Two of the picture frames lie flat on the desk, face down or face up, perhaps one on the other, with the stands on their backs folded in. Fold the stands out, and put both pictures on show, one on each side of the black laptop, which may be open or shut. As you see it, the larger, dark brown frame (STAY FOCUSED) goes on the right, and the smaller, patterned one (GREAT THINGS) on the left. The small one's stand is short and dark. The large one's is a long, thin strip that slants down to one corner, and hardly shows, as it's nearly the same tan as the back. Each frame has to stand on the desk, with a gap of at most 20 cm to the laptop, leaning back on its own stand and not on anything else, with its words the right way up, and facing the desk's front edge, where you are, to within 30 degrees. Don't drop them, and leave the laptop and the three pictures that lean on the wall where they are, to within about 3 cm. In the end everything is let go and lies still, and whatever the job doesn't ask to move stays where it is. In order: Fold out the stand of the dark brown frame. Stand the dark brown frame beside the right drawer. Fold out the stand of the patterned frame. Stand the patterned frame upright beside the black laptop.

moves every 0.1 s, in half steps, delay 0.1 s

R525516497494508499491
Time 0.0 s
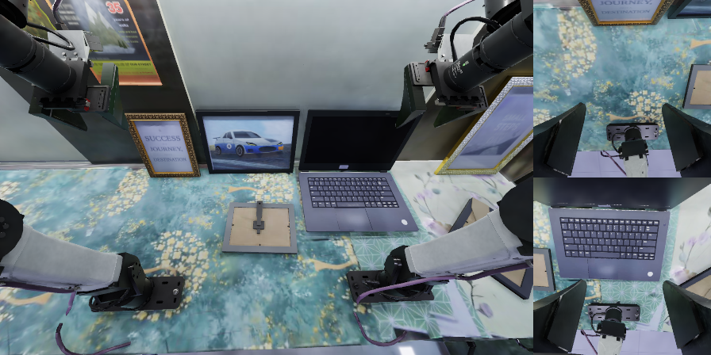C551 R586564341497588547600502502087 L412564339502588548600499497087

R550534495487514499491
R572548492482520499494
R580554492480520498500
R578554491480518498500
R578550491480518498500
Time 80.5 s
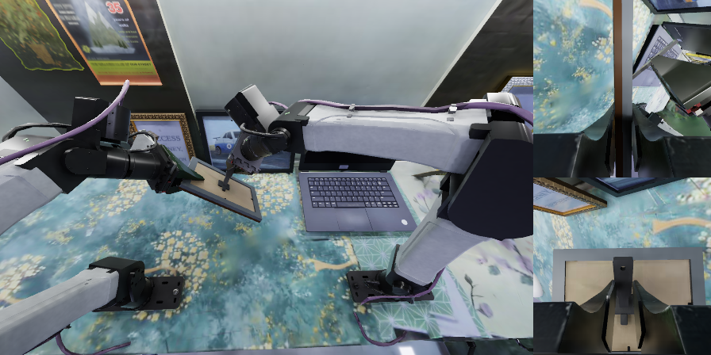C551 R475599338454574550581558488019 L458594324553569549558428538014

R497478505504502505490 L495510497495500504487
R501474503506504506490 L495510497495498504490
R504470500509506505490 L496510495495500504490
R507468497511508505490 L496510495495500504490
R509466496514510504490 L494512494492500505490
R511468493513512506490 L492514493492498505490
R509470489513512506490 L492516490490498505490
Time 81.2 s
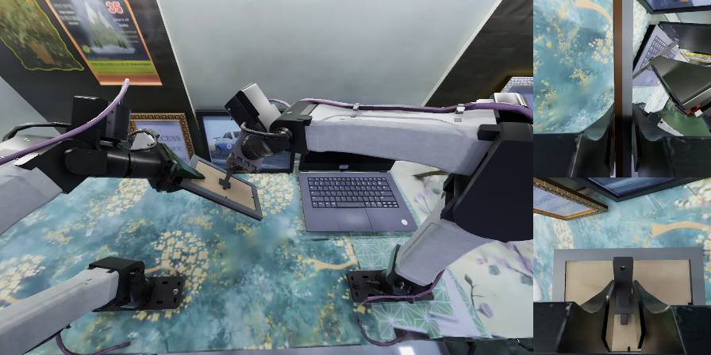C551 R476598338456572553581558489019 L459593325555567550557427536014

R506472490510510506490 L489518491489496507490
R504474493510510506490 L485518493490496508490
R501476494508506507490 L485520493489494510490
R501476494506506509490 L485520493489494510490
R499478495506504509490 L485520493489494510490
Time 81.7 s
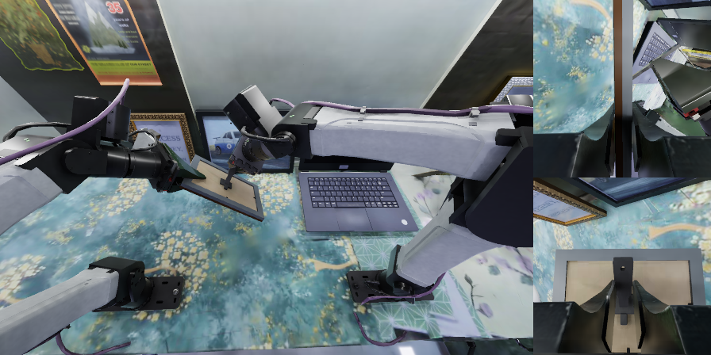C551 R478597337459571558581557488019 L459593324556567549557426536014

R499478495506504509490 L484520495491494511490
R498478496505504508490 L483520494491494511490
R498478496504504509490 L481520496491494511490
R498478496504504509490 L481520496491494511490
R498478496504504509490 L483520494491494511490
R497478498504504509490 L484520495491494511490
R497478498504504509490 L484520495491494511490
R498478496504504509490 L481520496491494511490
R498478496504504509490 L481520496491494511490
R498478496504504509490 L481520496491494511490
R497478498504504509490 L484520495491494511490
R497478498504504509490 L484520495491494511490
R497480498504502509490 L484520495491494511490
R497478498504502509490 L484520495491494511490
R497478498504502509490 L484520495491494511490
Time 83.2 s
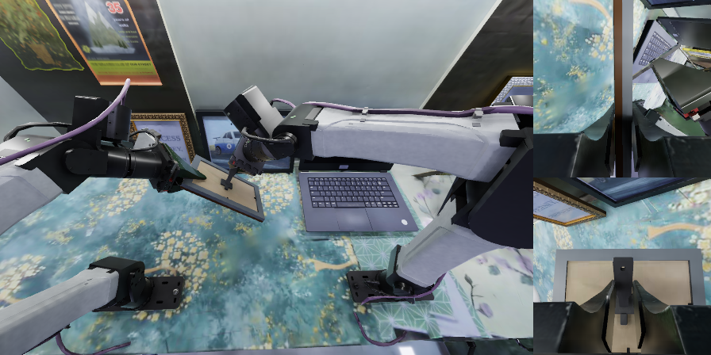C551 R478596337459570558581557488019 L460593324557567548557426536014

R494480499505502508490 L483518497492494509490
R494480499505502508490 L483518497492494509490
R494478499505502508490 L483518497492494509490
R494480499505502508490 L483518497492494509490
R494480499505502508490 L484518495492494509490
R496480500505502508490 L484518495492494509490
R496480500505502508490 L483518497492494509490
R494478499504502509530 L483518497492494509490
R494480499505502508530 L483518497492494509490
R496480500505502508524 L486516496492496509490
R500510496
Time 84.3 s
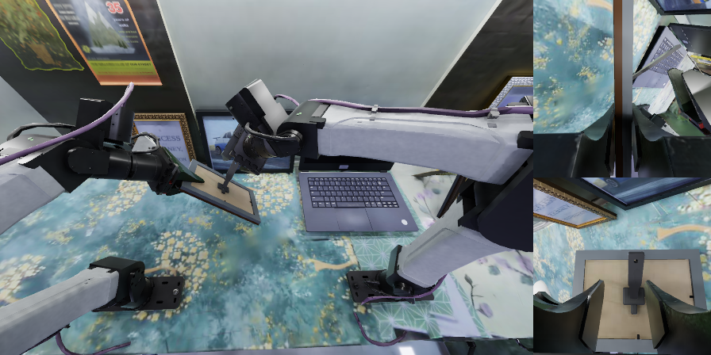C551 R477590337455565561576563488047 L457596324550573547560432542014

R504538493496498488500 L506488501503504495490
R507548492496498484500 L510482503507504492490
R507548492496498484500 L512480503508506491490
R517534480496498484500 L512480503508506491490
R526518464496498484500 L512480503508506491490
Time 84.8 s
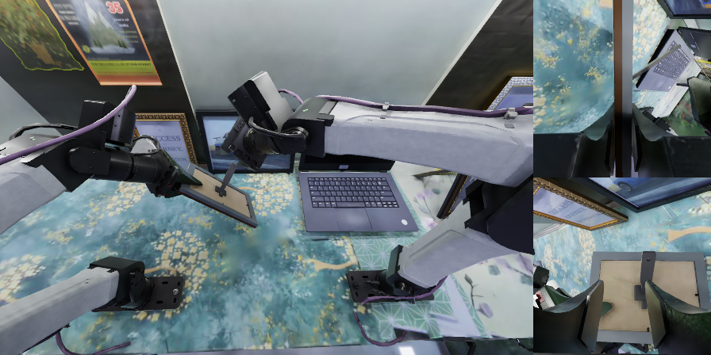C551 R476587338453563562574567488047 L456598323548575546561434544014

R538506453494498482500 L512480503508506491490
R548504447494498480500 L512480503508506491490
R577534462488502469500 L518476501499502486490
R598562477484504460500 L521470501490500482490
R614582490481506454500 L524466498481496477490
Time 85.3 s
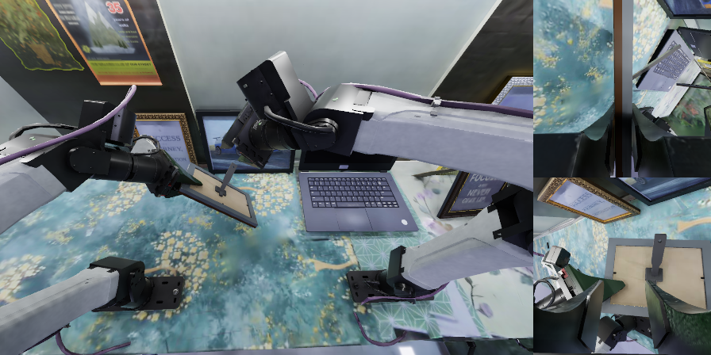C551 R480576331449559563570571491047 L456598323548575546561434544014

R625598491479504450500 L526462499475494476490
R628602489477502449500 L529456499474492473490
R626602481476498448500 L527456498473492472490
R623596474475494449500 L526460495470490472490
R624594470475492449500 L525464494469490474490
